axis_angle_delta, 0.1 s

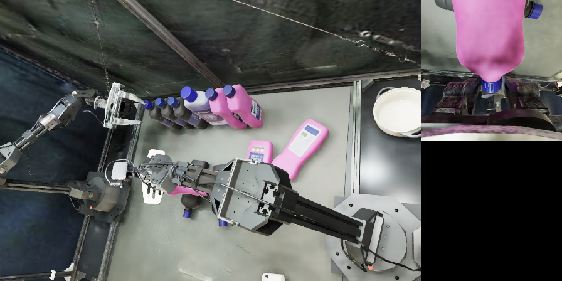R 60 110 161, -9 66 -75, -99 -14 0, 30. L 273 187 219, -7 -86 -51, -95 21 -22, 53. Camera 0 -500 823, 24 54 -81, 16 -84 -51

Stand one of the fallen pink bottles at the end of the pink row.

right position: 0.2 -1.0 2.4; rotation: 0.98 0.19 0.02 6.0; gripper: 0.0
left position: -1.2 -0.4 0.5; rotation: 0.56 -0.63 -0.54 4.7; gripper: 5.4
